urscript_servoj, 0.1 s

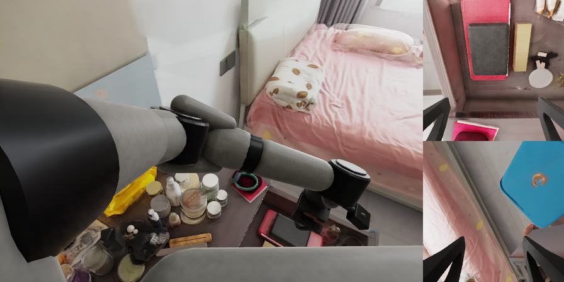R joints -65 94 -121 -117 -119 -24 -49, 158 -455 86, 24 -59 -77, -29 71 -64, 59. L joints -54 -13 -95 -90 -9 66 -58, 314 -190 89, 2 1 -100, -83 55 -2, 88. Torso joints 659. Base. Camera 67 60 625, 69 0 -72, -1 -100 -1
servoj([-1.1391, 1.6481, -2.1180, -2.0434, -2.0761, -0.4215, -0.8479]) # right
rq_move(88) # right
servoj([-0.9420, -0.2234, -1.6493, -1.5651, -0.1624, 1.1487, -1.0173]) # left
rq_move(5) # left
set_torso([0.659])
set_base([0.000, 0.000, 0.0000])

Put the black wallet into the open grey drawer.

rq_move(86) # right
servoj([-0.9407, -0.2223, -1.6493, -1.5701, -0.1624, 1.1519, -1.0197]) # left
rq_move(0) # left
set_base([0.000, 0.000, 0.0007])
